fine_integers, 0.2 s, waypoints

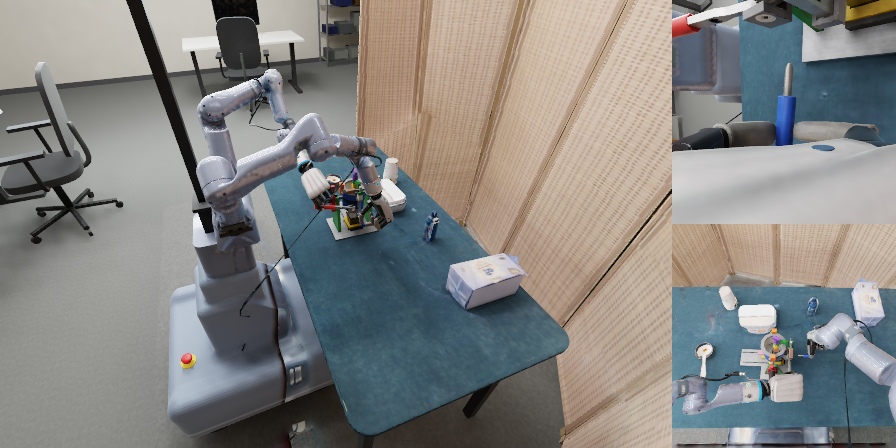R 430 -119 127, -67 29 -68, 72 2 -70, 12, tips -6 111 103, -24 127 132, -28 82 82, -48 88 81, -64 89 70. L 300 -31 173, 27 -3 -96, -4 -100 2, 13, tips -17 110 100, -2 124 133, 8 89 66, 27 85 67, 45 85 61. Camera 66 -923 873, 24 73 -65, 95 -32 -1
42954,-11887,12688,-17562,-15801,4248,1215,-586,11136,10301,-2395,12711,13173,-2799,8193,8199,-4786,8757,8101,-6419,8936,6991,30009,-3061,17275,30909,-652,4202,1295,-1743,10997,9990,-215,12445,13301,816,8869,6635,2723,8545,6723,4500,8468,6081

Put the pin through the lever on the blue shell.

42991,-11936,12709,-17578,-15808,4233,0,-605,11114,10361,-2400,12792,13200,-2799,8193,8199,-4786,8757,8100,-6419,8936,6990,30532,-3107,17079,30889,-873,4131,0,-1730,10935,10139,-215,12387,13281,816,8869,6635,2725,8544,6730,4500,8468,6081
